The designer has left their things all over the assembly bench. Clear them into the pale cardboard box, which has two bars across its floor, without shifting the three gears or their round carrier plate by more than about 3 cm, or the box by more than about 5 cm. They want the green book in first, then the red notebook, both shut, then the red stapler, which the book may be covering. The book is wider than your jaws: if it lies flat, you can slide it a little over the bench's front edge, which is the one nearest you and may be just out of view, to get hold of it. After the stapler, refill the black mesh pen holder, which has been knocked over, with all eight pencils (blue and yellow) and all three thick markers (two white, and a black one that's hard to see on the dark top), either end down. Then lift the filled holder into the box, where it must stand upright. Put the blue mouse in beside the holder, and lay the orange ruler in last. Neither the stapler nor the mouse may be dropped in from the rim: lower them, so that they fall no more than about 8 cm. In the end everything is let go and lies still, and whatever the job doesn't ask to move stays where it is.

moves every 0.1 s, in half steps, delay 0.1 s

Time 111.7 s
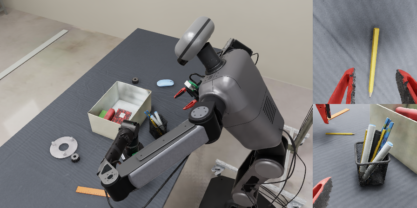C543 R529735503417537457454500589089 L473761427501600500411501454036

hold
L500524498498504502500
L501552494
L508582491498504498500
L512598490
L514578490
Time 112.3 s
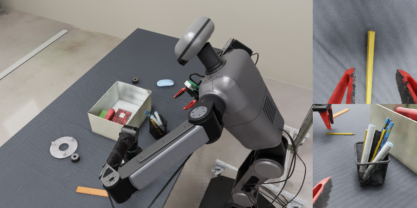C543 R529735503417537457454500589089 L471771426499600500410499457036

L515550494
L510522500498502498465
L504510501500502500465
L502504498500500500479
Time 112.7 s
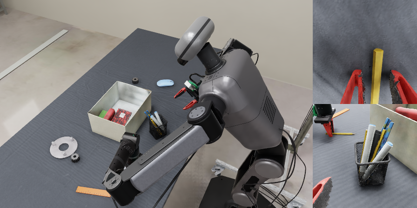C543 R529735503417537457454500589089 L473779426501600500410501457014

L501504496500500502495
L501504496500500502495
L503504496500500500495
L503504496
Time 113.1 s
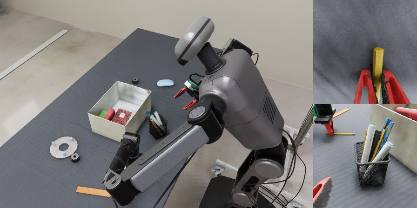C543 R529735503417537457454500589089 L473779427500600500409500458007

L503504496
L503504496
L503504496
L503504496
L503504496
L503504496
L503504496
L503482496
L503458496
L512420516496486485495
L514394537496474475495
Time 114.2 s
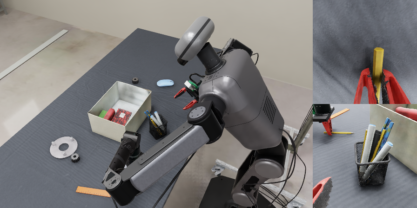C543 R529735503417537457454500589089 L475775426504600498411503455006

L520384572494460461495
L531386592492448448495
L533388605493444446495
L537390606493444444495
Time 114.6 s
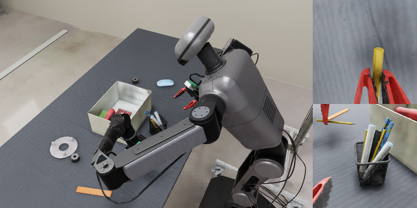C543 R529735503417537457454500589089 L484754437539592498436525428006

L537400593493444442495
L535410585491444442495
L525436559492444440495
L515456541492442438495
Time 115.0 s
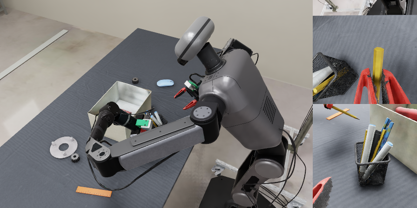C543 R529735503417537457454500589089 L493736454572568516485537409006

L510474524491440434495
L505484517491440434495
L509476534493442434495
L515464555497442435495
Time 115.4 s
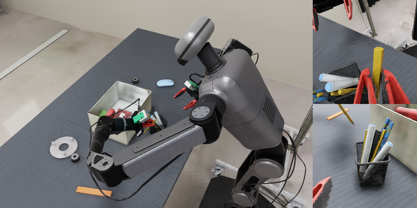C543 R529735503417537457454500589089 L495729462583533546538528412007

L522450573500446441495
L531442580503452446495
L527452559502468462495
L522470538502482474495
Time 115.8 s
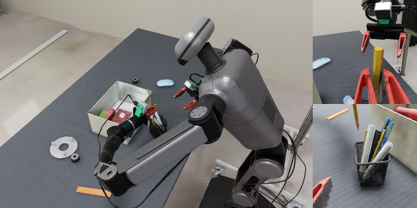C543 R529735503417537457454500589089 L497720476568505573573507432007

L511482518502492488495
L509492506
L504494501
L502494502
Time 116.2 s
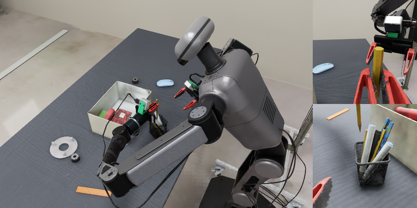C543 R529735503417537457454500589089 L499717480562497579579499438007

L504494501
L502496500
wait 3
L502516500
L504532499
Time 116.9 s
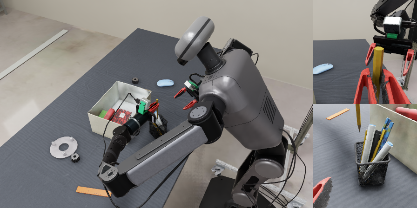C543 R529735503417537457454500589089 L500716480562497579579499438007

L506554499
L506568499
L506574499
L506574499
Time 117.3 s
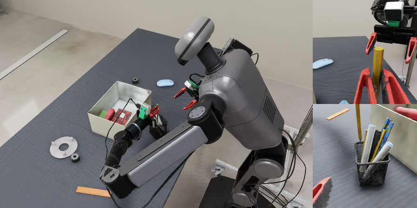C543 R529735503417537457454500589089 L500726480561497579579500439007

L506574501
L506574501
L506558501
L506542501
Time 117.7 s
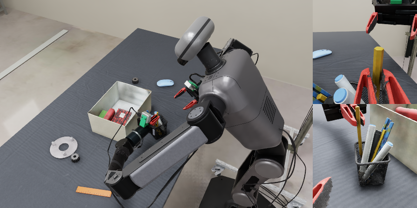C543 R529735503417537457454500589089 L500739480561497579579500439007

L504522501500502498514
L502510500500502500514
L502504500500500500510
hold
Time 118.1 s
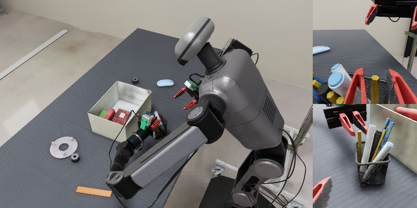C543 R529735503417537457454500589089 L501743481562497579579499438018

hold
hold
hold
hold
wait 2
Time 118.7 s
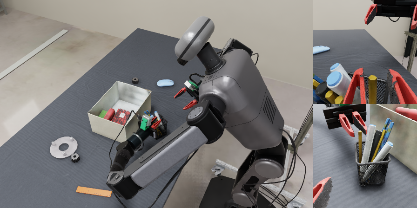C543 R529735503417537457454500589089 L501743480562497578578499438019

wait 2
L495482493
L488462486
L469456465
L452460447
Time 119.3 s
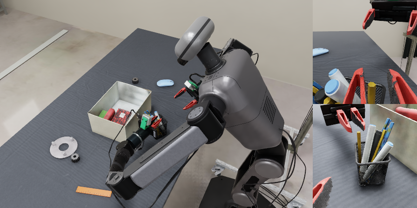C543 R529735503417537457454500589089 L501741479562496578578499437019

L426488421490510525500
L409510402482522546500
R492504499503498494500 L387524398477526563537
R487510496508496489500 L385526400477528567537
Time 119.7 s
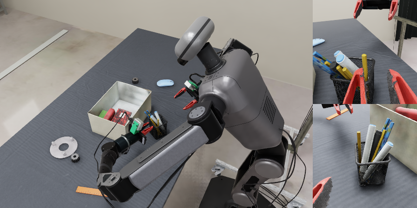C543 R529736503418538457454500589089 L489740463571515569569508428026

R477510494511496486500 L386526402476530569523
R474510486509494483500 L388526402475530567505
R464512482513490480500 L390524403477530565500
R459518479516490476500 L390524403477528563500
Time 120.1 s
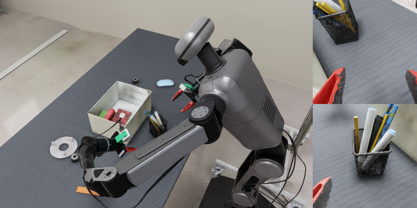C543 R525740502426553459451499587089 L469748442567558546542521412055

R451518476516488474500 L392524403477528563500
R451522476519486473500 L395526401477530563500
R454516482518488479500 L399524400477530563500
R460512483513492482500 L401524398476530561500
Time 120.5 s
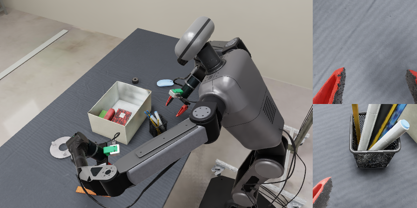C543 R519745500440570461446500584089 L450754425545586524516519403055

R477508490508496491500 L414522407479528555500
R487500494 L427520417482524548500
L453514442487516532500
L474510459491508519500
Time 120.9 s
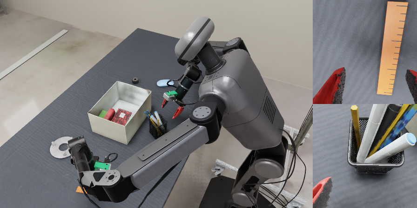C543 R514746497447576463442500581089 L432760406509599503489504401055

L491504482496504510500
L497500495
hold
hold
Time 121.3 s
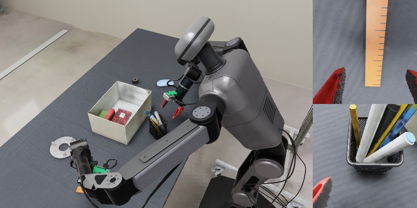C543 R514746497447576463442499582089 L428761401501600499485499401055

hold
R494520497
R489540492
R481556483498502498500
R470558473
R456540462
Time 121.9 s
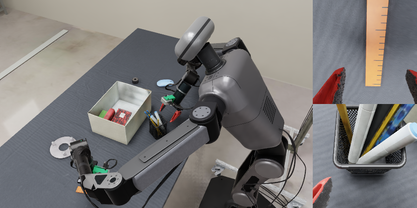C543 R511755497447577465444498583089 L428761401501600499485499401055

R449520455
R458504459
R472498471
R488496484498500500460
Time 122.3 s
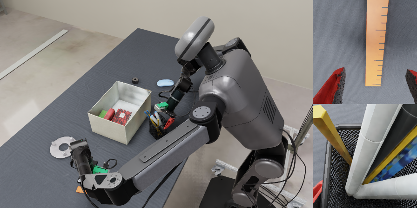C543 R503760491447577465444499583089 L428761401501600499485499401055

R495496493498500500460
R497496495500500500460
R496496497500500500460
R496496497500500502460
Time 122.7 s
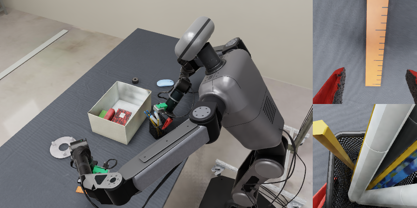C543 R502760489447577465444500583075 L428761401501600499485499401055

R498496498500498502460
R498496498
hold
hold
hold
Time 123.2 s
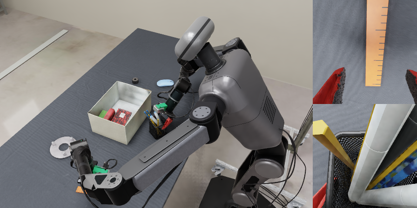C543 R502760489447577465444500583075 L428761401501600499485499401055

hold
R498478500
R498460500
R498428500
R500408500498500502490
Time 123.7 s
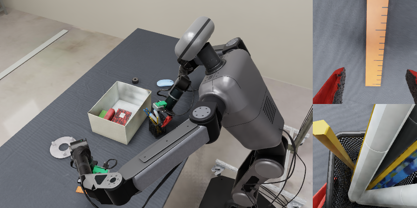C543 R502756491448578466445499583075 L428761401501600499485499401055

R495388507
R491380515500500502490
R484378524501506504490
R477378529501508506490
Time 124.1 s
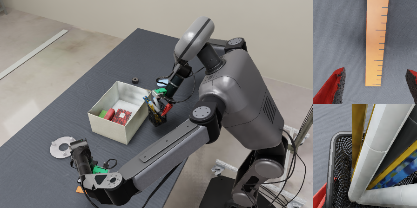C543 R501735493448578466447501585075 L428761401501600499485499401055

R457396539501520504490
R434412554501532504490
R412448566502544502490
R401472571500552502490
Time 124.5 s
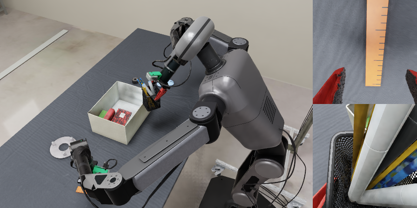C543 R494717499443577473457500590075 L428761401501600499485499401055

R399498572500556500490
R400510566502554500490
R403534559502550500490
R410554554500548500490
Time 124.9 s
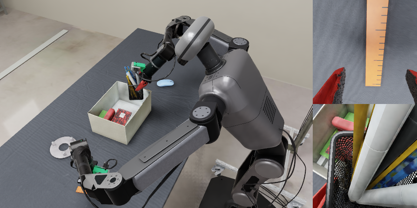C543 R474715514436577497494500600075 L428761401501600499485499401055

R424578544498540500490
R435596538498534498490
R449602528500528498490
R458600523500524498490
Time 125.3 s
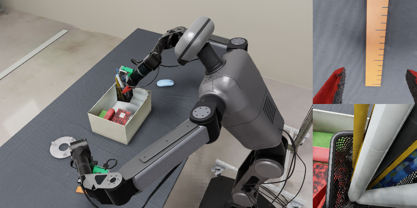C543 R456730525438577516525500597075 L428761401501600499485499401055

R472574512500516500490
R483550507500510500490
R489520502
R494506501
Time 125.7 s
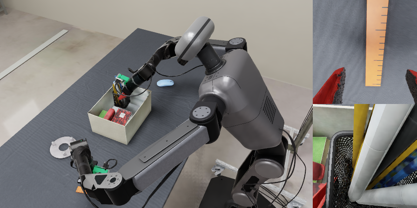C543 R452743528441577523534499594075 L428761401501600499485499401055

hold
hold
R491514503
R487532506
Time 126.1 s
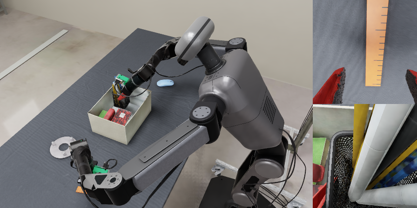C543 R451744528440577523535499594075 L428761401501600499485499401055

R482550509
R480558509
R485550508
R491542503
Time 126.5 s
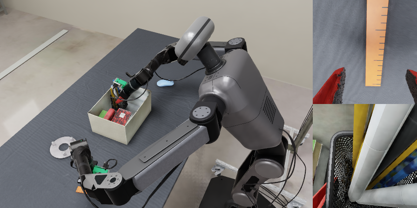C543 R447753530440577523535499594075 L428761401501600499485499401055

R496530499
R498524500
R498512500500500500514
R498504500500500500514
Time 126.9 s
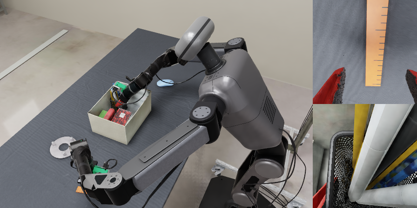C543 R446758530440577523535499594075 L428761401501600499485499401055

R498500498500500500511
R502504498
R504506499
R504506501
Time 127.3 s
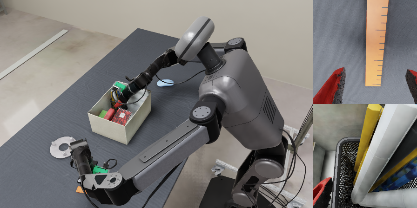C543 R445758530440576523535499594087 L428761401501600499485499401055

R504506501
R504504501
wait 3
R513484496
R524466492
R537440484
R543422487
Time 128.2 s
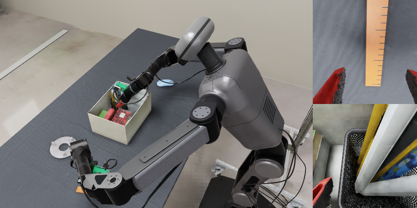C543 R449755527440577522535500594087 L428761401501600499485499401055

R545418497494488499500
R543422509488478496500
R541434547477462490500
R539444569470446487500
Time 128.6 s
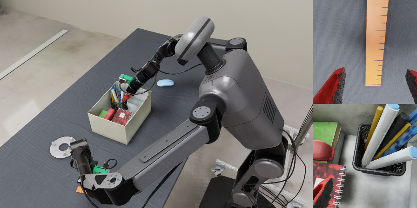C543 R458741524441581508521506598087 L428761401501600499485499401055

R555464608478464486500
R568484627490484486500
R585508622498492486500
R593518621505498485500
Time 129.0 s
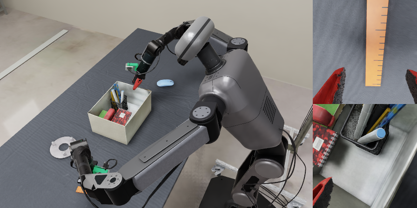C543 R470735541452586483494517598087 L428761401501600499485499401055

R600526620509500485500
R603534614509498485500
R603544612511498484500
R601550612511498484500
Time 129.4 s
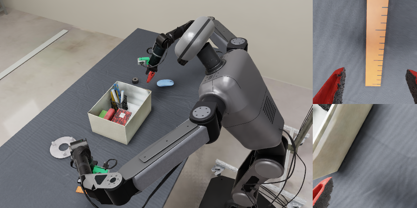C543 R488740562461591486491512599087 L428761401501600499485499401055

R598558607512496486500
R598566607512498486500
R588562596512498488500
R579558586512498490500
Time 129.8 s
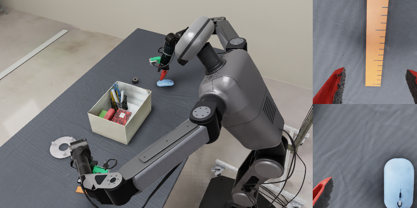C543 R506751581471595492486504599087 L428761401501600499485499401055

R553540559509500493500
R536528540505502495500
R517512521
R507504507
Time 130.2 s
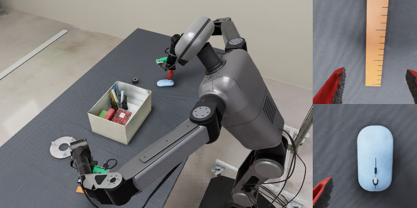C543 R515758592475597496485500599087 L428761401501600499485499401055

hold
hold
R498526502
R493552503
R489580502
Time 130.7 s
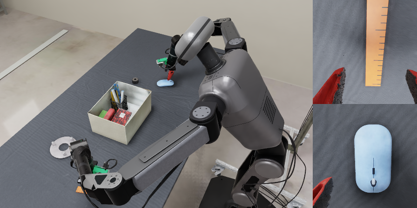C543 R516761593475597497486500599087 L428761401501600499485499401055

R479592492
R482570489
R487544490
R493518495502498502460
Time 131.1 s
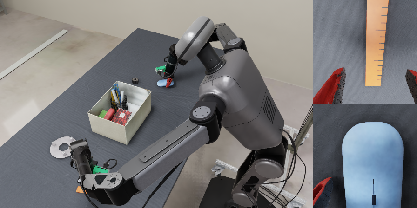C543 R514776593476597497487500599087 L428761401501600499485499401055

R496506499502498502460
R498502498500500500460
R500502498500500500460
R500502498500498500460
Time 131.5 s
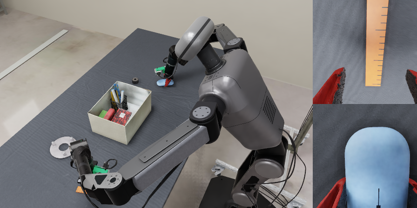C543 R512777594474597498486499599056 L428761401501600499485499401055

R500502498500500500460
R500502498
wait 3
R500480498
R500458498
R487428482498494502490
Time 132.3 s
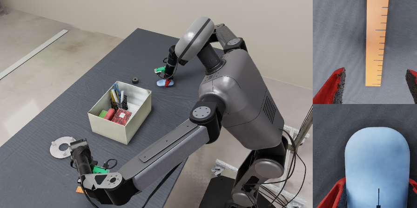C543 R513776592475597497485499599056 L428761401501600499485499401055

R472404473497490504490
R453398443497482504490
R440402419495476505490
R433404404495472505490
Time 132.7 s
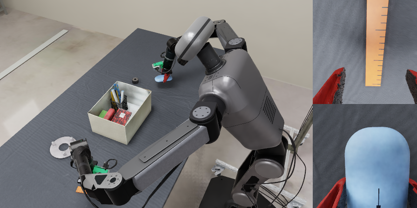C543 R508760584475597493478501598056 L428761401501600499485499401055

R430404397495468505490
R426410395497460504490
R425418392497454504490
R420434383500442502490
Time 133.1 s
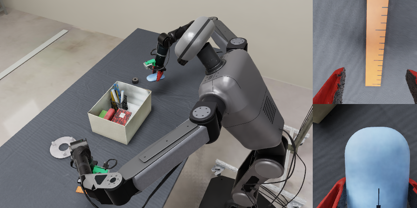C543 R497745568476596485460504591056 L428761401501600499485499401055

R418446383504434503490
R417460379506430501490
R415468374506430501490
R419500379506450501490
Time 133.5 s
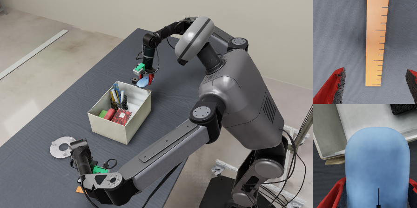C543 R481736543485596477420502560056 L428761401501600499485499401055

R424526384504468503490
R447554416504480503490
R469574444502490500490
R486562473
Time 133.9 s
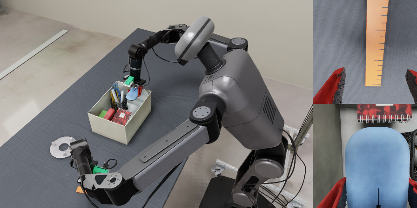C543 R468742524488597477409499542056 L428761401501600499485499401055

R495542493
R496516501
R495500505
R495494505
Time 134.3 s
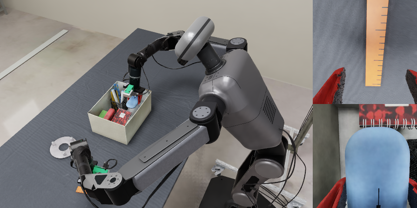C543 R468751522490597477409500541056 L428761401501600499485499401055

R495494503
R495494503
R495494503
R495494503
R497494504
R498496502
hold
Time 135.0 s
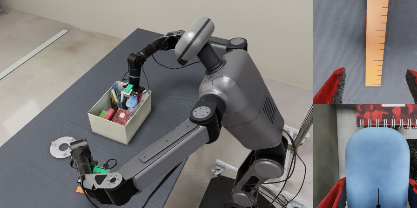C543 R467750522489597477409500541056 L428761401501600499485499401055

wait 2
R502522500
R504544499
R511568498
R517584493499498496490
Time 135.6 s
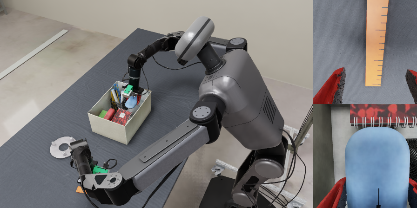C543 R467754523488597477409498542056 L428761401501600499485499401055

R513574494
R507562493
R506552491
R503546492
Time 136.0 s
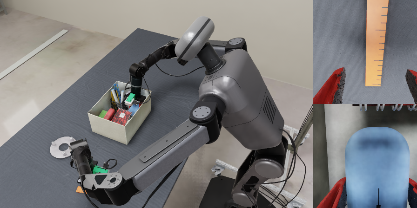C543 R469768523489597477409500541056 L428761401501600499485499401055

R503538492
R503530494
R503516494500500500514
R505508495500500500511
